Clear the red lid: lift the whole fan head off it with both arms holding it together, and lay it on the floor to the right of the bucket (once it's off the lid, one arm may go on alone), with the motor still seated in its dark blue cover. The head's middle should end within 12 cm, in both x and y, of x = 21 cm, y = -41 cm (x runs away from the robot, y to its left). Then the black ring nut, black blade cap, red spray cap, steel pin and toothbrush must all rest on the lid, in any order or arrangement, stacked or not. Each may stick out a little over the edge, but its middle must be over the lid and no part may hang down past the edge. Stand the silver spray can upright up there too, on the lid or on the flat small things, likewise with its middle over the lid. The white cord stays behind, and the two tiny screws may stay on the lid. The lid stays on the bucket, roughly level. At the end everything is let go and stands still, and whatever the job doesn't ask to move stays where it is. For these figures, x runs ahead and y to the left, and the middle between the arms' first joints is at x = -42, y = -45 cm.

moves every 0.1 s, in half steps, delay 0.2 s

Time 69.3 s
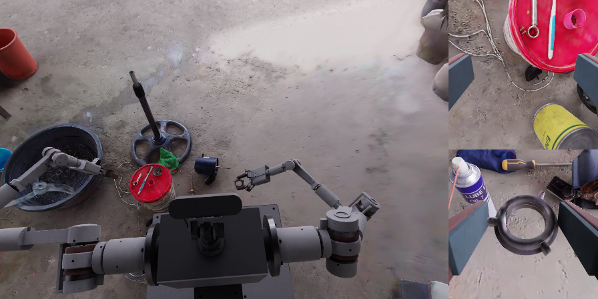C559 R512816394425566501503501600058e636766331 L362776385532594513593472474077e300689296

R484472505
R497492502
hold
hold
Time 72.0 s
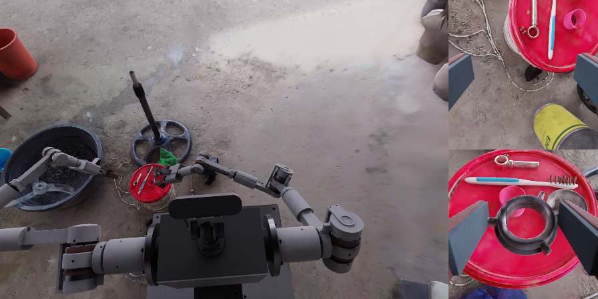C559 R411798392427566518523500597058e555758358 L362776385532594513593472474077e300689296

R499516496e497512485 Le500502500
R499516496
R503524501
R503528501
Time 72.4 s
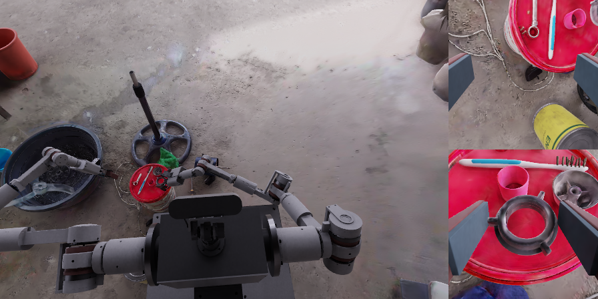C559 R411803392427566517523500597058e554763353 L362776385532594513593472474077e300689296

R503528501
R502520499
R501514497
R499506498500500500514
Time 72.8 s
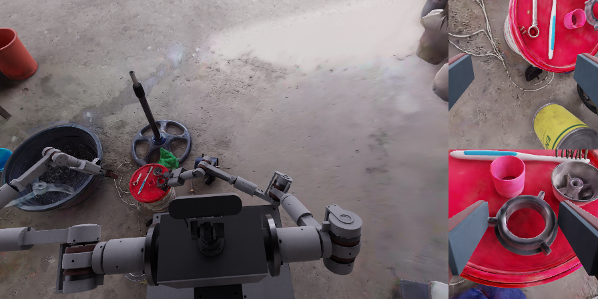C559 R412808392427566518523500597058e555763352 L362776385532594513593472474077e300690296

R500502500500500500511
R500500500500500500508
hold
hold
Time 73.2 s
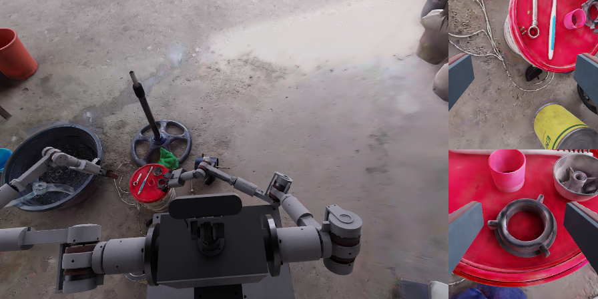C559 R412809392427566518524500597068e555764352 L362776385532594513593472474077e300690296

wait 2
R500484500
R500470500
R503440512
R507418522
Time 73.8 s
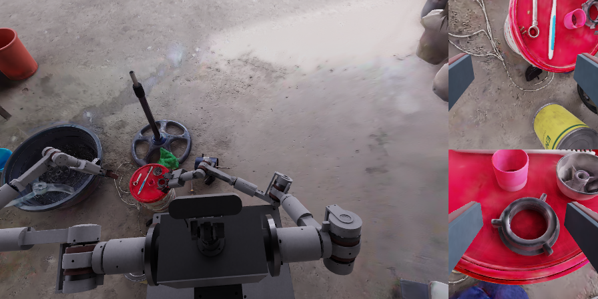C559 R412807391427567517523501597068e555763353 L362776385532594513593472474077e300690296

R511408536501500502510e490482514
R513406542501500502510e487480513
R507428533498502501508
R505450523
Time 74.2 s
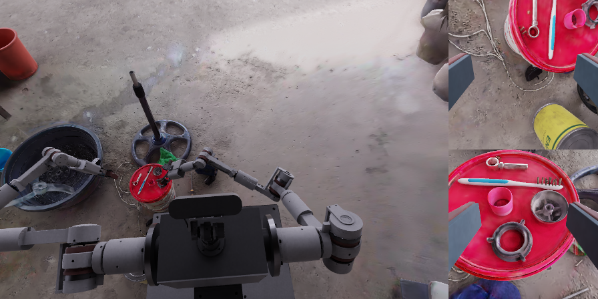C559 R415789398427566517524501597075e554759357 L362776385532594513593472474077e300690296

R503474512
R501492504
hold
hold
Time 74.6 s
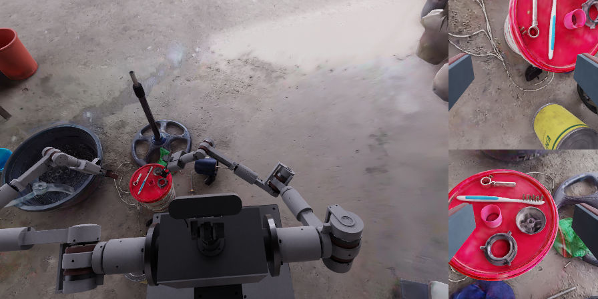C559 R416782401427566518524500597077e553756360 L362776385532594513593472474077e300690296

hold
R503504501e502502499
R509514503501498497500e504504499
R518528505501494494500e506504498
R529542507499492491500e511508498
R540554510496492491500e515508497
R547562510495490489500e519510497
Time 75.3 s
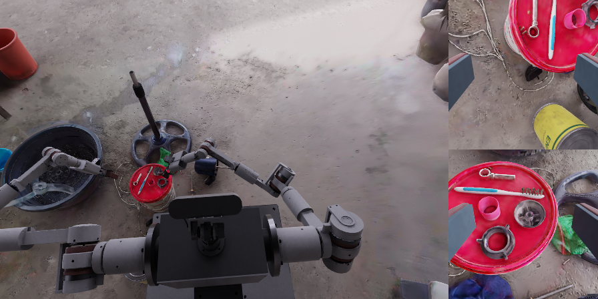C559 R419787402429569515520499598077e555756360 L362776385532594513593472474077e300690296

R556572509494486487500e521512496
R564578506494484487500e523514495
R570582502492484488500e529516493
R574582497492482491500e531518492
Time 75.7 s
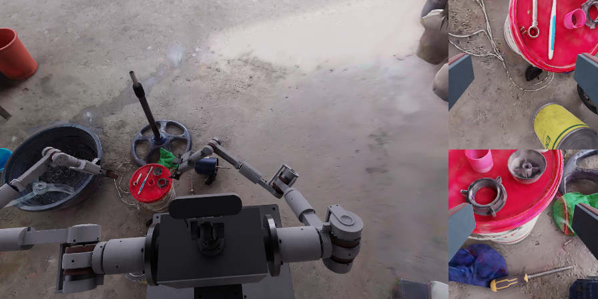C559 R431802403435576505509501600077e559759359 L362776385532594513593472474077e300690296

R581584492491478494500e532518491
R586582489488478496500e532518491
R588580485487478499500e534518490
R587572479489478502500e534518490
